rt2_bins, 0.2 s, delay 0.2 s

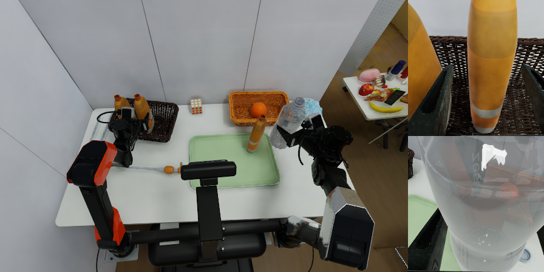R 310 -308 255, 89 42 -16, 42 -91 0, 73. L 478 265 145, 98 -14 -16, -15 -99 0, 66. Camera -131 -7 863, 56 0 -83, -4 -100 -2

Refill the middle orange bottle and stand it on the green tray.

0 128 128 128 128 128 128 167 129 128 128 128 128 128 190
